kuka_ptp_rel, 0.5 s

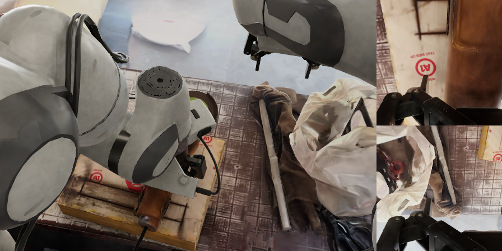R joints 11 -7 6 -126 0 120 18, 485 -88 289, 0 0 -100, 3 100 0, 88. L joints 5 -2 -28 -164 -2 166 -14, 351 104 71, 7 0 -100, 15 99 1, 87. Camera -107 -12 965, 55 9 -83, 17 -99 0

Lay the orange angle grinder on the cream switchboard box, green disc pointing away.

R: GRIP(87.2)
L: PTP_REL {A1 -3.23, A2 -11.91, A3 0.68, A4 0.27, A5 -11.46, A6 -11.48, A7 7.99}
L: GRIP(87.6)
